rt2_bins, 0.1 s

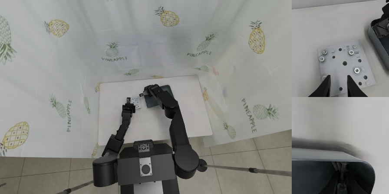R 621 -66 20, 28 25 -93, 87 33 36, 11. L 478 87 132, 73 -12 -67, -17 -99 0, 21. Camera 30 -17 1292, 40 -2 -92, -10 -100 -2

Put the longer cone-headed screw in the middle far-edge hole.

0 129 128 129 129 128 128 230 128 128 128 128 128 128 199
